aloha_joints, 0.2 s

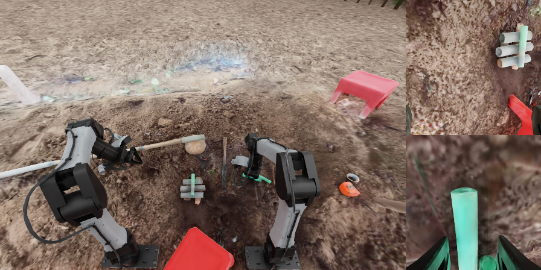R joints 6 113 75 -55 6 -61, 344 -249 45, -3 -10 -99, 92 -39 2, 41. L joints 23 101 90 -88 29 25, 298 302 201, 7 -50 -86, -3 -86 50, 96. Camera -90 8 835, 66 -1 -75, 1 -100 2
[0.397, 1.766, 1.577, -1.535, 0.508, 0.444, 0.98, 0.101, 1.969, 1.311, -0.953, 0.101, -1.067, 0.41]

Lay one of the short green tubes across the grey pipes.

[0.397, 1.766, 1.577, -1.535, 0.508, 0.444, 0.98, 0.106, 1.995, 1.321, -0.960, 0.081, -1.055, 0.42]
